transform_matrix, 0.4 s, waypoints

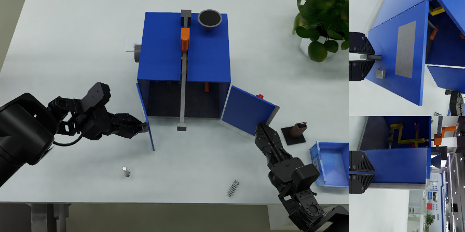R 515 -231 106, 94 32 -14, 32 -95 0, 4. L 522 130 102, 24 -63 -74, -93 -36 0, 11. Camera 159 4 871, 46 2 -89, 1 -100 -1
right matrix: 0.128 0.318 0.939 0.515 0.044 -0.948 0.315 -0.231 0.991 0.001 -0.135 0.106; gripper: 0.004
left matrix: 0.269 -0.932 0.242 0.522 -0.686 -0.362 -0.631 0.130 0.676 0.003 -0.737 0.102; gripper: 0.011

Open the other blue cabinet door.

right matrix: 0.138 0.316 0.939 0.491 0.053 -0.949 0.311 -0.245 0.989 0.007 -0.147 0.120; gripper: 0.042
left matrix: 0.275 -0.929 0.248 0.524 -0.690 -0.371 -0.622 0.133 0.670 0.000 -0.742 0.102; gripper: 0.040
